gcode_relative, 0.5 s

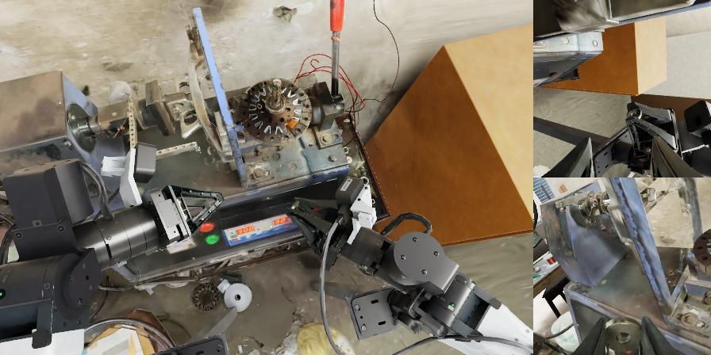R 207 -56 502, 73 67 -16, 59 -73 -36, 22. L 237 72 564, 24 -82 -53, -6 -55 83, 38. Camera 122 17 1015, 28 -7 -96, -26 -97 0

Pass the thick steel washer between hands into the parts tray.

T1 G91 G1 X28.4 Y-76.5 Z-69.5 A-9.0 B7.1 C-4.8 S0.0
T2 G91 G1 X36.2 Y28.8 Z23.9 A26.2 B-13.2 C-20.7 S31.0
